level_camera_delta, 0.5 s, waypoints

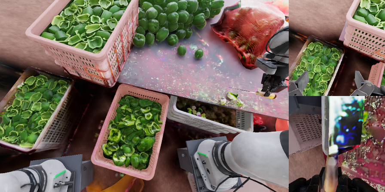R 689 568 263, 7 85 -52, 19 50 84, 28. L -477 302 206, -7 88 48, 99 1 13, 89. Camera 702, 6 93 37, 100 -6 0

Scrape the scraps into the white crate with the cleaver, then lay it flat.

R537506525496505501472
